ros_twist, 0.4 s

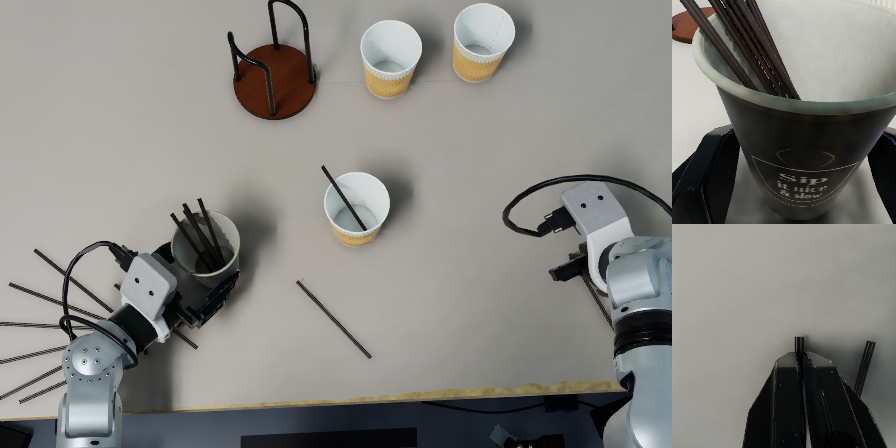R 338 -291 14, 32 14 -94, 44 -90 1, 3. L 328 124 41, 74 -63 -26, -65 -76 1, 61. Camera 65 -18 939, 32 0 -95, 1 -100 0

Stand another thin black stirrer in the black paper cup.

right_twist: {linear: {x: 0.001, y: -0.003, z: 0.050}, angular: {x: 0.00, y: 0.00, z: 0.00}}
right_gripper: {position: 0.000}
left_twist: {linear: {x: 0.000, y: 0.000, z: 0.000}, angular: {x: 0.00, y: 0.00, z: 0.00}}
left_gripper: {position: 0.058}
